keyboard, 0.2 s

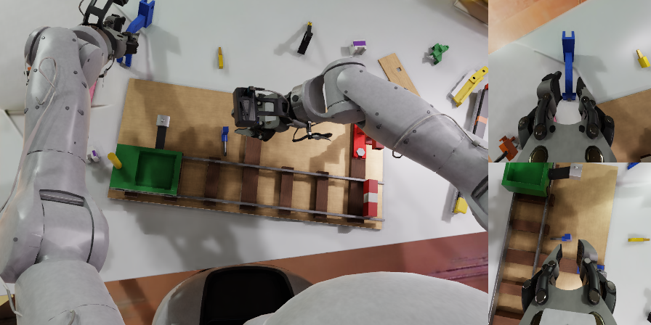R 97 797 278, -71 70 -5, -7 -1 100, 28. L -144 803 475, 26 72 64, 93 0 -37, 26. Camera 868, 13 96 24, 99 -14 0

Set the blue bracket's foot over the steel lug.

L> w1 x26
